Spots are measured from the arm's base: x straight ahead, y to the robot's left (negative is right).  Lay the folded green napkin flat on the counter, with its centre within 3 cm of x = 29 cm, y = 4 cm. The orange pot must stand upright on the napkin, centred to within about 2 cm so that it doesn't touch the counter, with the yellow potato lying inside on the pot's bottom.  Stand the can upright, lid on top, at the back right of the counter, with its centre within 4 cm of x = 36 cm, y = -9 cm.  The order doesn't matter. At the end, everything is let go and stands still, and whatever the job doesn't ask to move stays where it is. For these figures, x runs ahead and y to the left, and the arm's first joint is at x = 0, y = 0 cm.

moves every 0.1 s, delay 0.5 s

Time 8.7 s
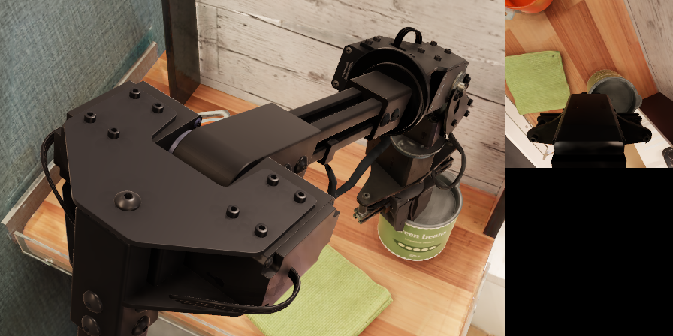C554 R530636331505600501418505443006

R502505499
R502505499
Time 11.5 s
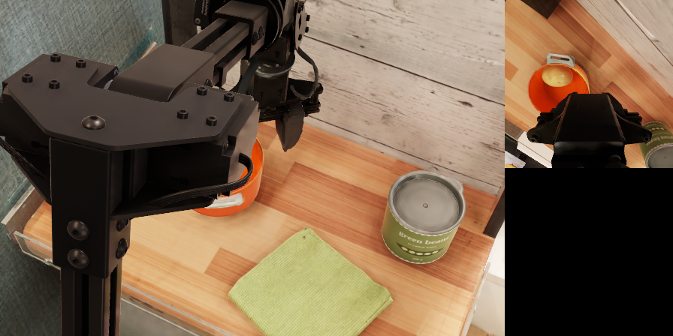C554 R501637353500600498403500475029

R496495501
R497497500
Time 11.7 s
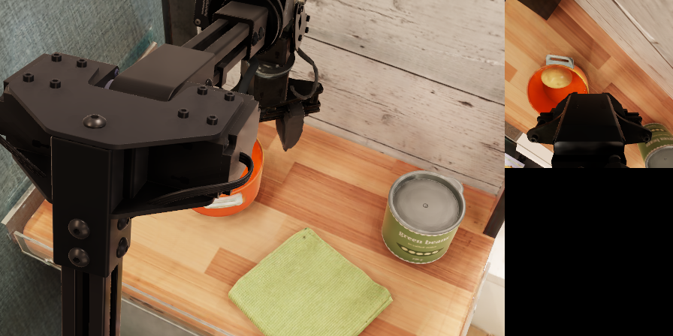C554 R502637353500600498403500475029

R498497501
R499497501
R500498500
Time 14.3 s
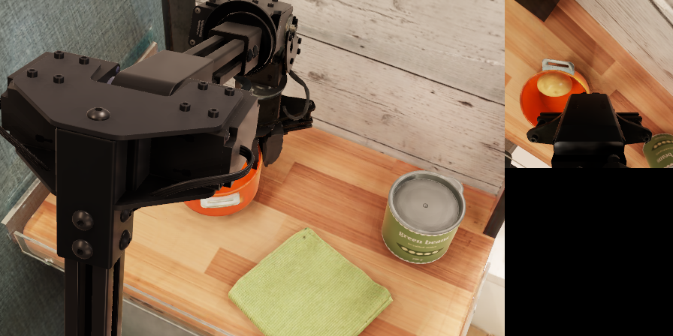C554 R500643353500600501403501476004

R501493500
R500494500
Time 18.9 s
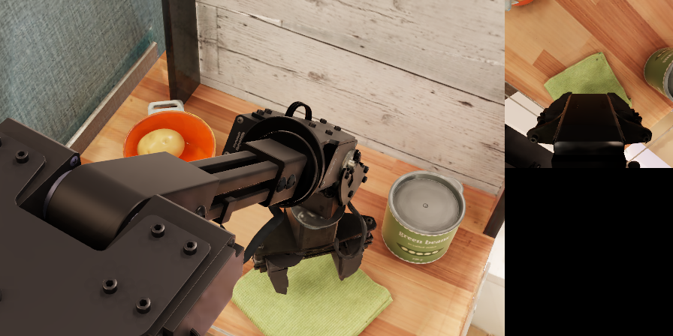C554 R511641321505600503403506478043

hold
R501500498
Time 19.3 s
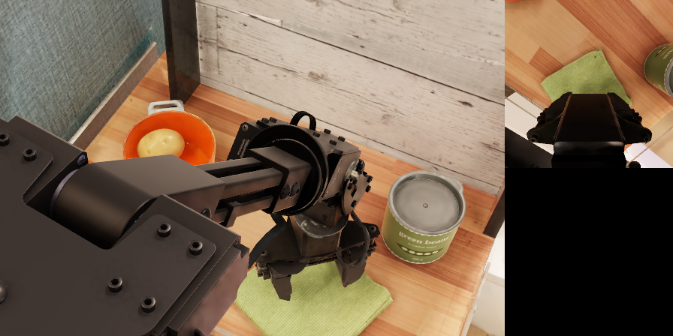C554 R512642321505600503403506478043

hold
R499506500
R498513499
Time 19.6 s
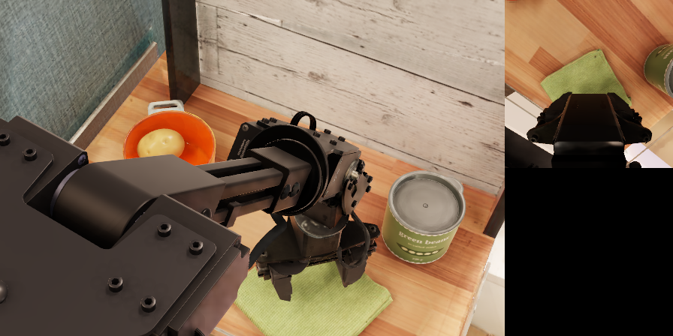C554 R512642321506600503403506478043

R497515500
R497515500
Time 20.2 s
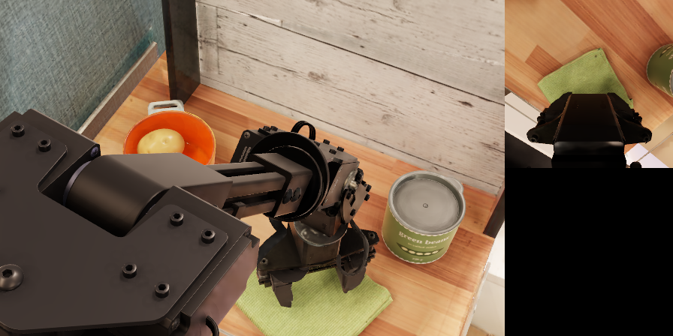C554 R512645320506600503403506477043

R485503521
R479504527
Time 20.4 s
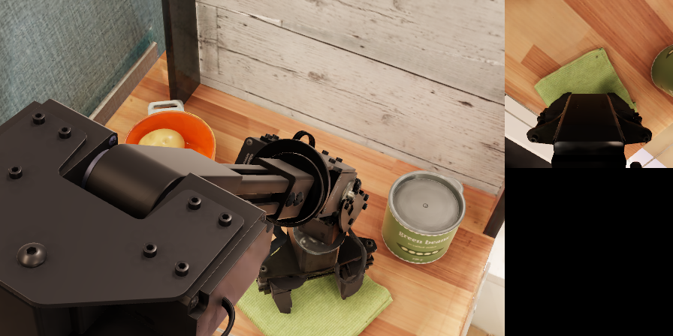C554 R512648320506600503403507477043

R477504529
R477503528
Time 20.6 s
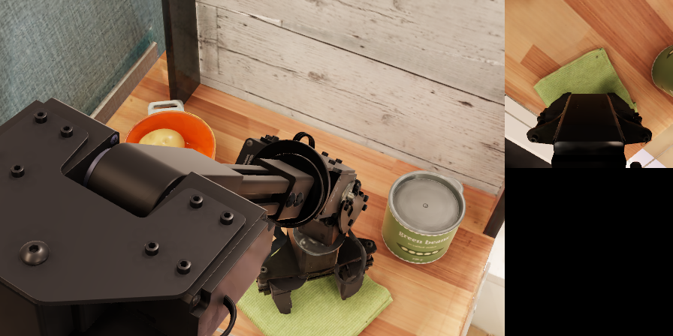C554 R512648320506600503403507477043

R481504522
R484503517
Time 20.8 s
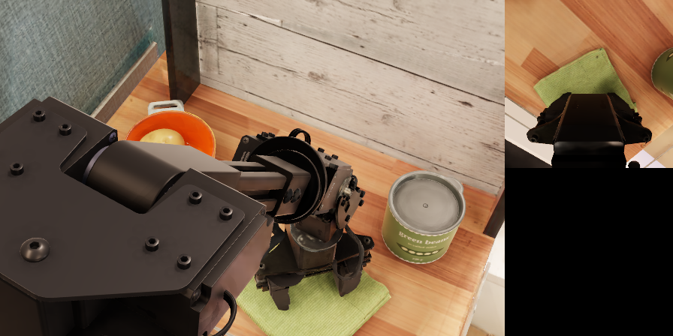C554 R511648322507600504403507477043

R488502509
R491501504
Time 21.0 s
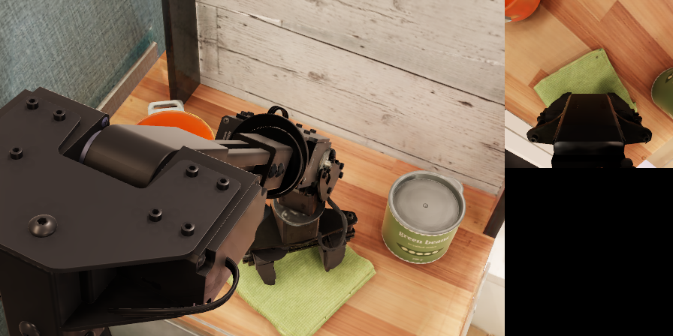C554 R508648329508600505403509477043

R493501501
R495502501
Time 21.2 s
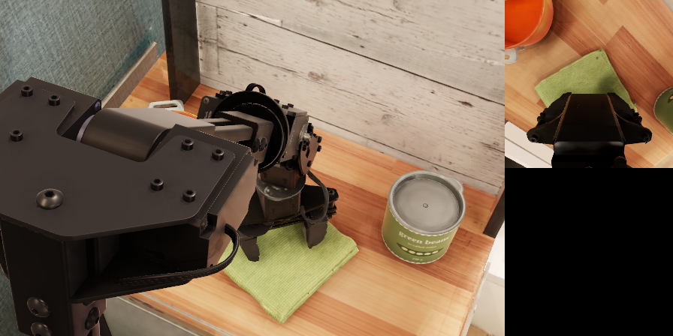C554 R505648334507600506403508477043

R495502500
R495502499
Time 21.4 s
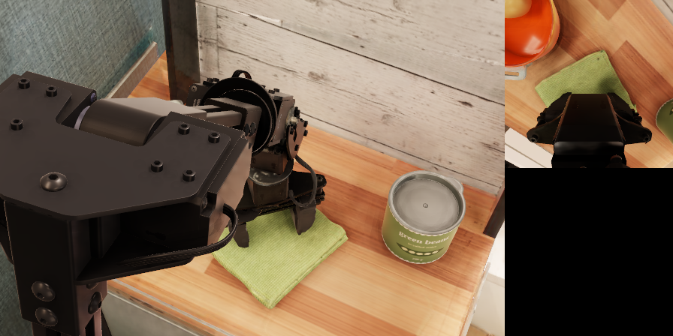C554 R503648337507600506403508476043

R494502499
R494502499
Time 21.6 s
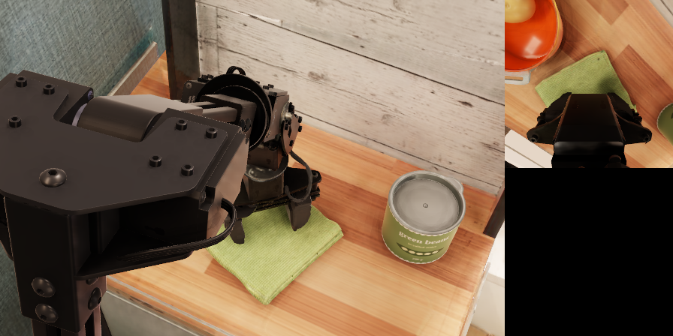C554 R502648337507600506403508476043

R496501501
R498501500
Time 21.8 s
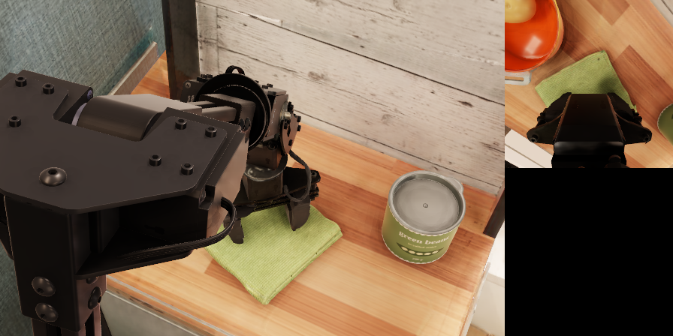C554 R502648337507600505403508476043

hold
hold
hold
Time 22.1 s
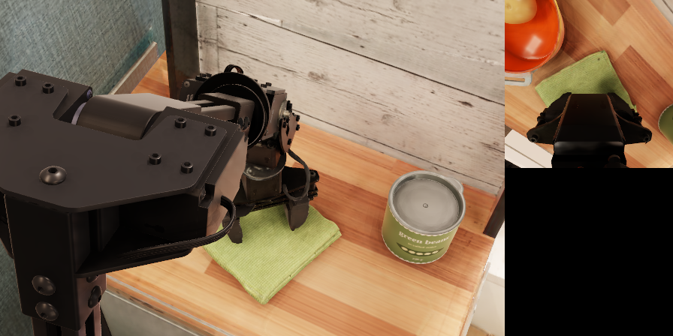C554 R501648337507600505403508476043

R500490500500501500486
R500481501500501500486
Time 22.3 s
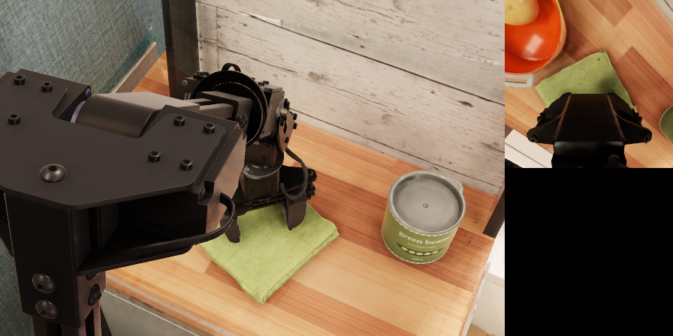C554 R501648337507600504403507476043

R494465515501500500493
R489451528502500501500
R482461544504499502500
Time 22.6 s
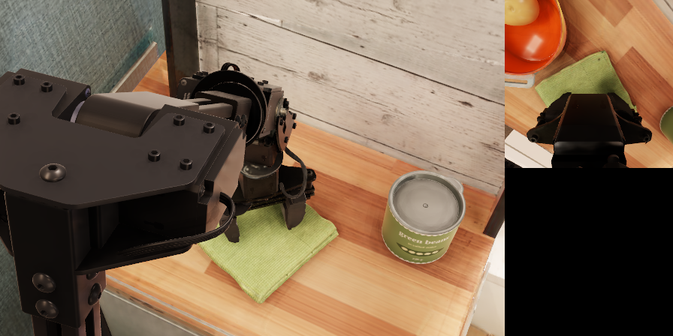C554 R501648338507600504403507476043

R476478550504500503500
R480496538502500503500
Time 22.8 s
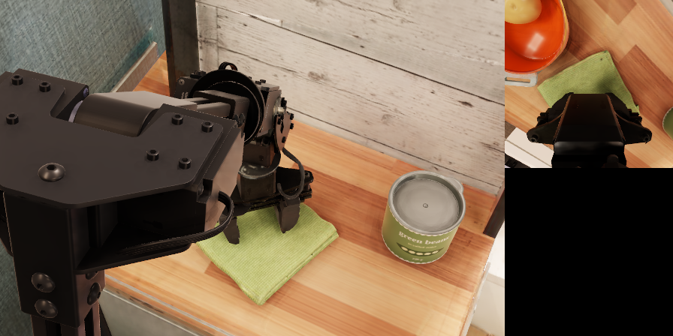C554 R500647336505600500403505476034

R487507523
R495506511
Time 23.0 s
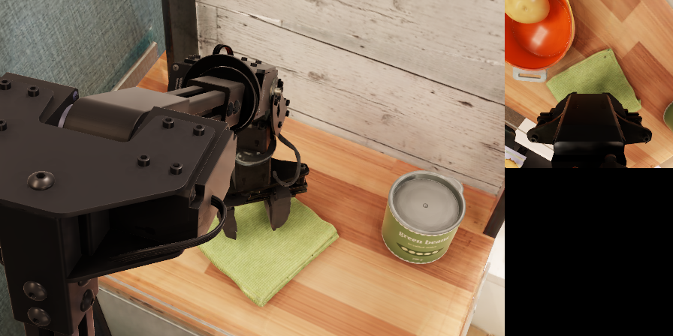C554 R498642338504600496403503476030

R500503504
R501499503
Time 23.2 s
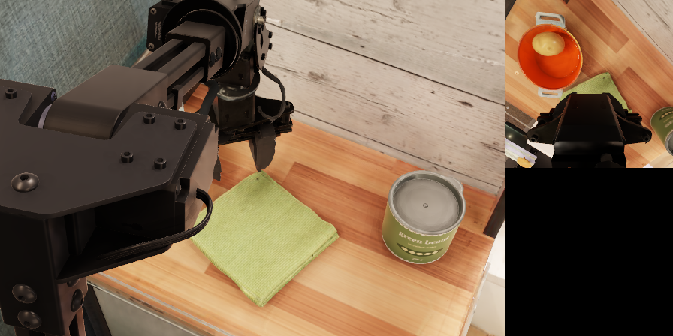C554 R494634348503600500403503477030

R502496503
R502496502
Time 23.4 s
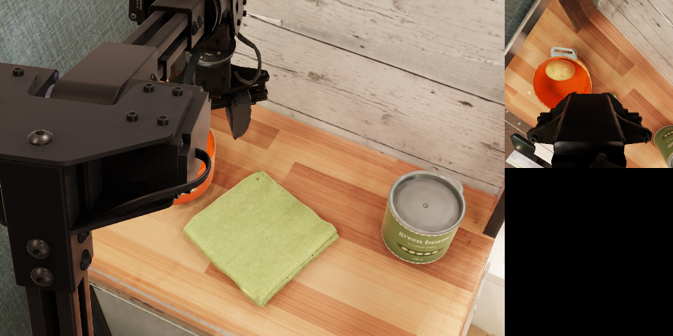C554 R490635354501600500403501476030

R502496502
R502496502
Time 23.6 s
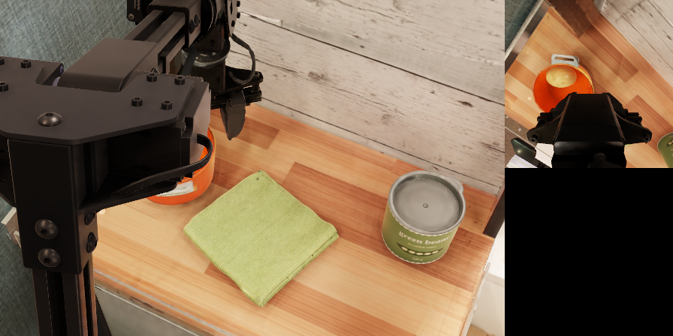C554 R489637355501600499403501476030

R502496502
R502496502
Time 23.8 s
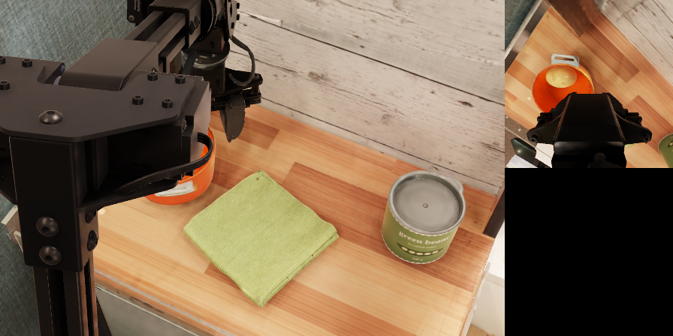C554 R489637355501600498403500476030

R502497502
R502498501
R500498501
hold
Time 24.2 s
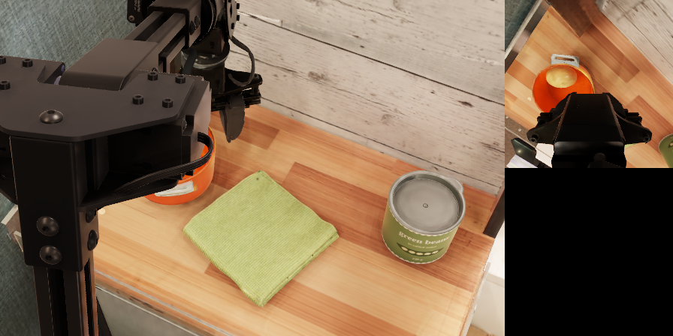C554 R488637355501600498403500476030

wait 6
R503509499
R506518497
R504522496
R503522495
R502518494
R500512495
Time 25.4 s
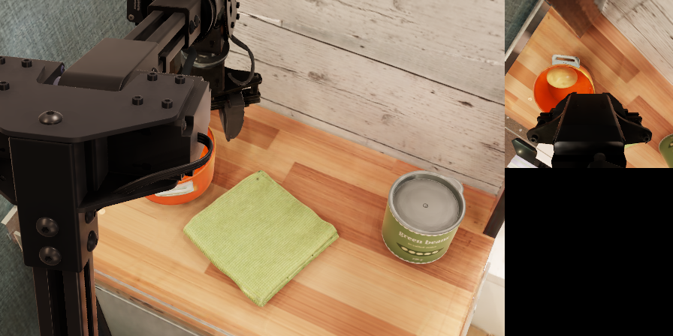C554 R488637356501600500403500476030

R500507496498499501469
R501506496498499501469
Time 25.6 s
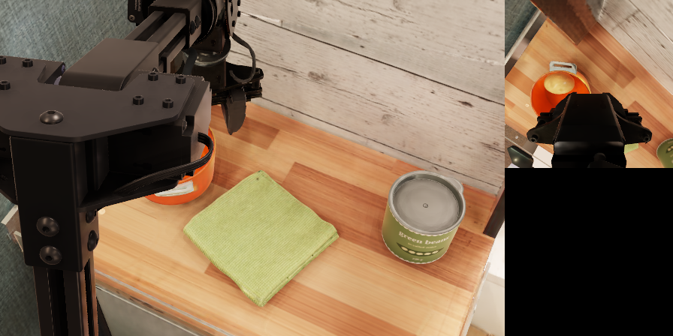C554 R489638358501600504403502477030

R501506496498499500484
R502506496
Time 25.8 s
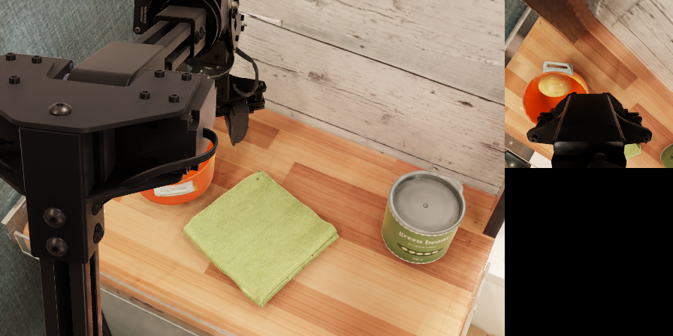C554 R489641357501600503403502477030

R501506496
R501505497
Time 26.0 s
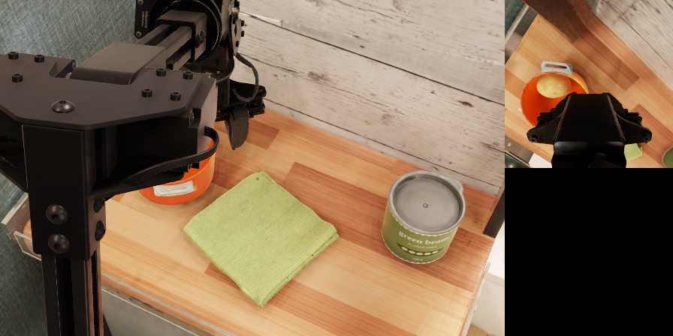C554 R489642357501600503403502477023

R501495497
R501486497
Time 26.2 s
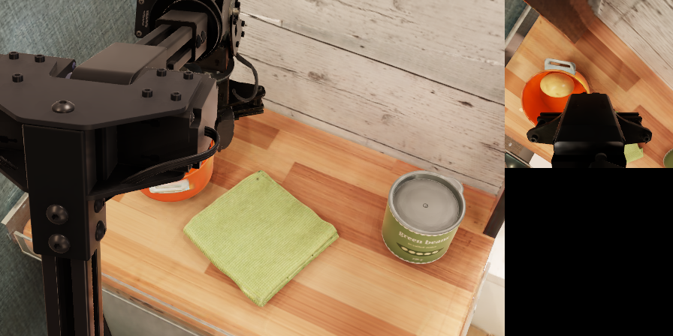C554 R489642357500600503403501477004

R501481498
R500476499
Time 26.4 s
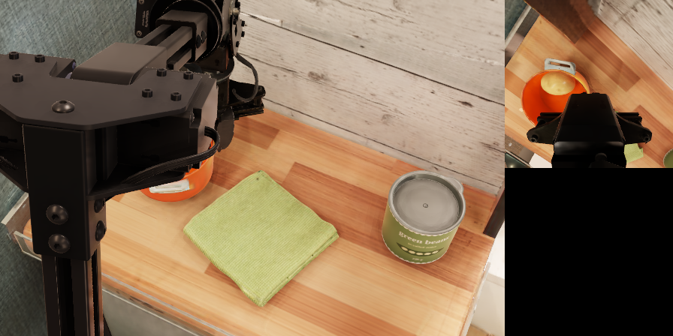C554 R489642357500600503403501477004

R500480502
R501488502
R501492502
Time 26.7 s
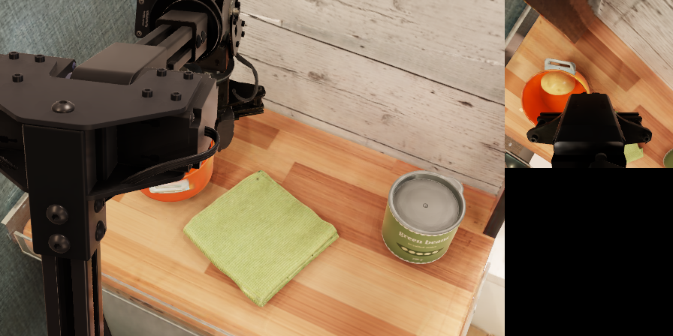C554 R489642357500600503403501477004

R500493501
R500492501
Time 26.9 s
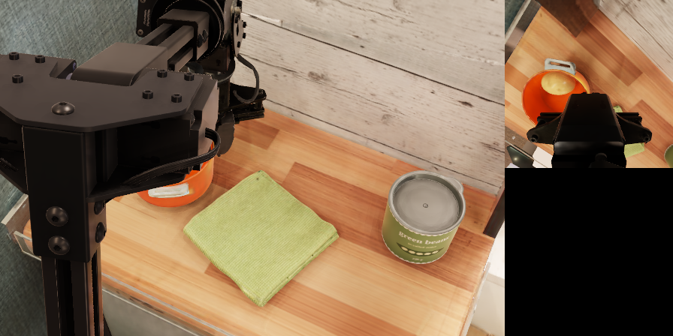C554 R489641355499600499403499477004

R500493501
R500494502
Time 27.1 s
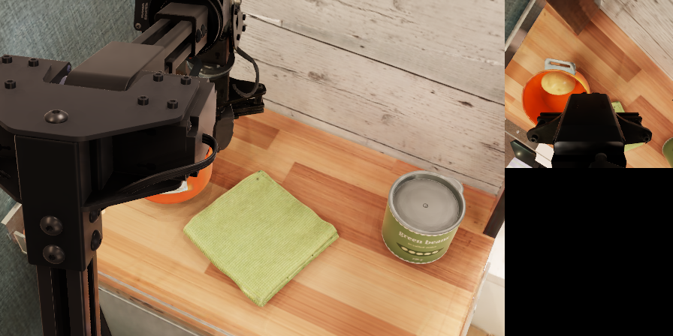C554 R489639355499600499403499477004

R500496501
R500498501
hold
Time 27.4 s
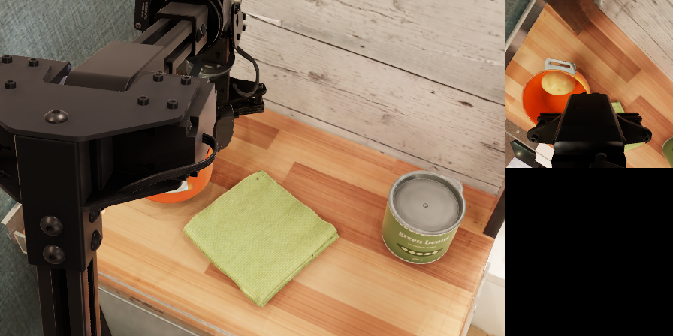C554 R489639355499600499403499477004

hold
hold
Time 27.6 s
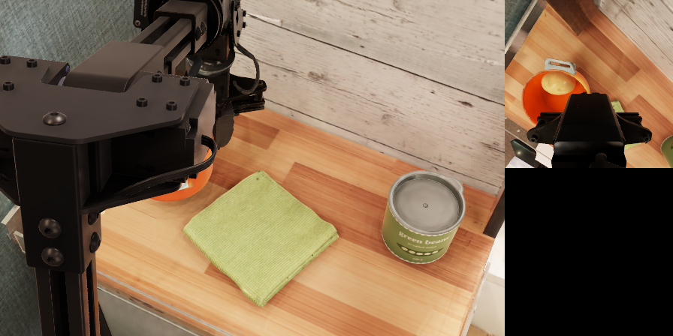C554 R489638355499600499403499477004

hold
R506495494
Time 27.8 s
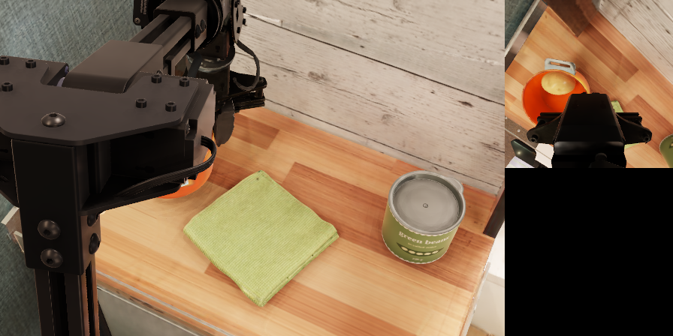C554 R489637355500600500403500477004

R512492488
R527495475
R539500464
R542509461
R540512466
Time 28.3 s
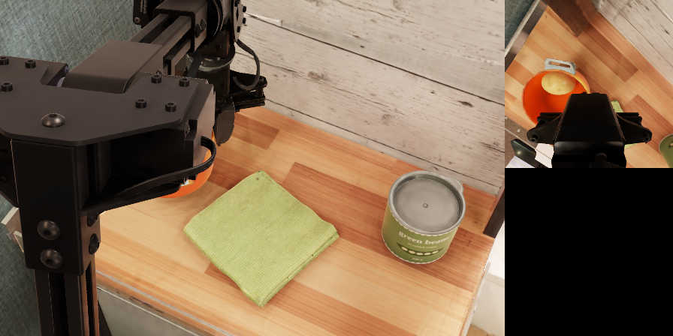C554 R489637355500600500403500477004

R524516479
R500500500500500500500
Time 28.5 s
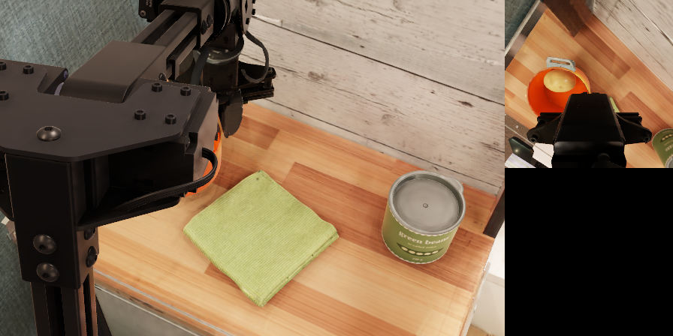C554 R493634354500600502403501476002

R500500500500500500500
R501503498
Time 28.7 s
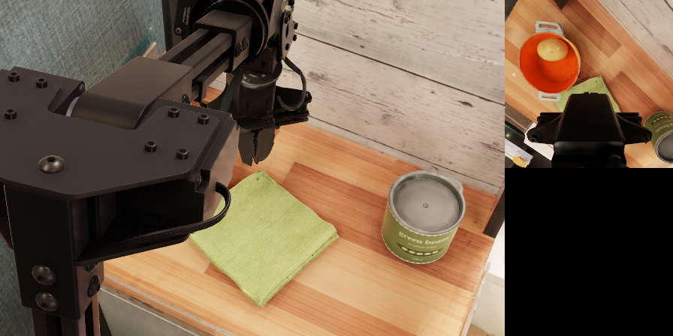C554 R501634346500600500403500476000

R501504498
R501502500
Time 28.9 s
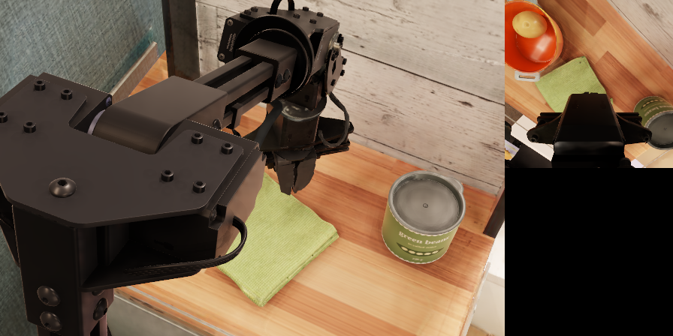C554 R508636340500600501403500477000

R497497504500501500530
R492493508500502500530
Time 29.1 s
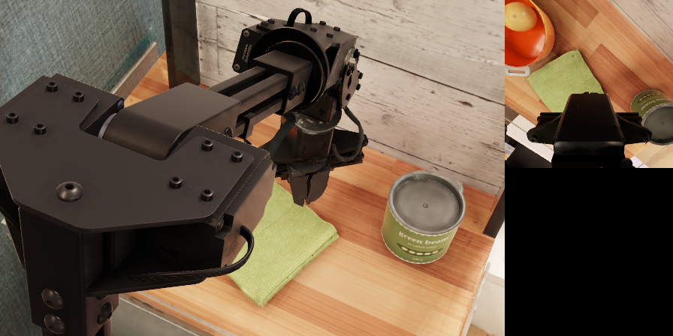C554 R509636339500600500403500477000

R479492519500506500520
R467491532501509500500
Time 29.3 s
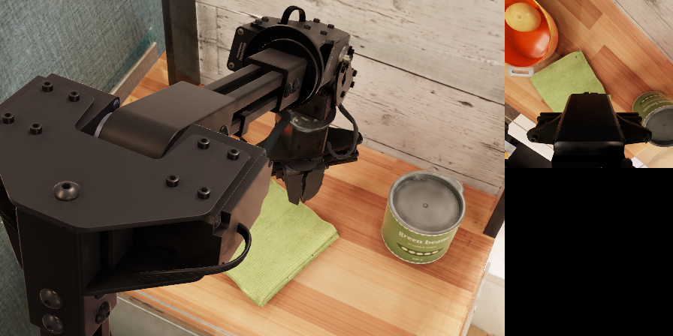C554 R508636339500600500403500477000

R462498534500507500500
R465505530499507501500
R475513519498504501500
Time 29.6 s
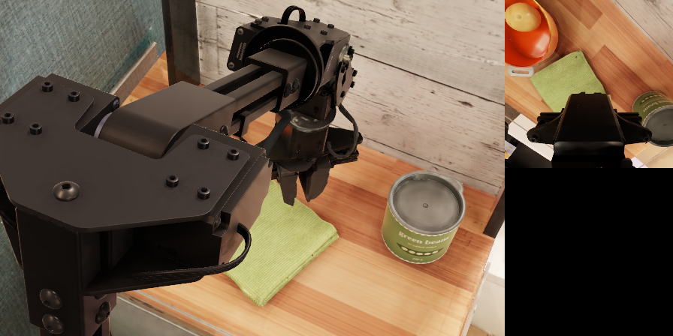C554 R508636339500600500403500478017

R484515511498502501500
R492513505
